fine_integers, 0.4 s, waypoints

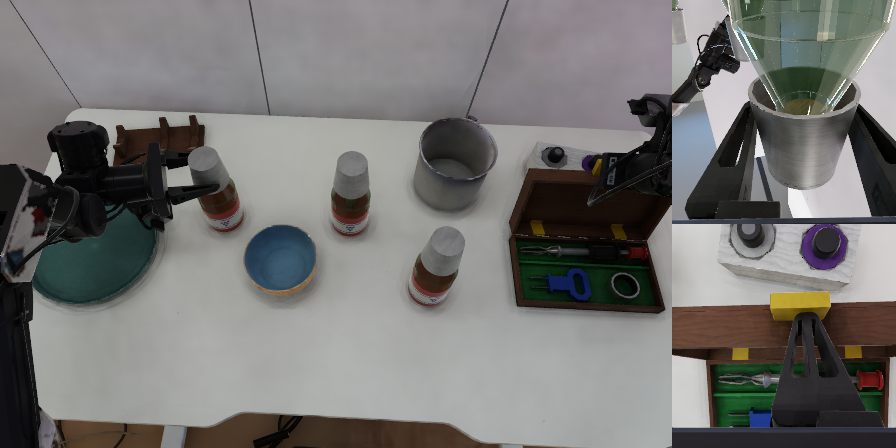R 503 -416 158, 60 -1 -80, -2 -100 0, 0. L 486 213 144, 27 -96 -10, 96 28 0, 54. Camera 52 -4 790, 48 2 -88, 4 -100 0
50285,-41621,15843,29713,-242,9880,0,48607,21320,14368,10653,14104,-9588,5448

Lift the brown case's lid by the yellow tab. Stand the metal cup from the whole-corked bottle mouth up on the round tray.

47146,-41641,16999,30812,-3610,8803,0,48585,21522,18950,10661,14183,-9488,1381
